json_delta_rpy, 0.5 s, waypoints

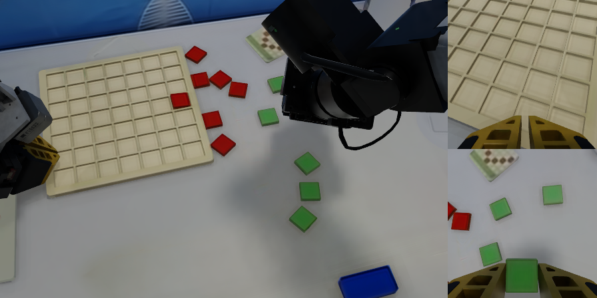R 307 -114 69, 59 -11 -80, -35 -93 -13, 23. L 341 219 19, 27 -73 -63, -95 -32 -3, 4. Camera -40 95 546, 53 -15 -84, -27 -96 0

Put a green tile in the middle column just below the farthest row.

{"right": {"position": {"x": 110.9, "y": 176.9, "z": 11.6}, "rotation": {"roll": -1.5, "pitch": 1.9, "yaw": 14.2}, "grip": 0.00}, "left": {"position": {"x": -10.0, "y": 2.6, "z": -12.5}, "rotation": {"roll": 1.9, "pitch": 3.2, "yaw": 0.6}}}
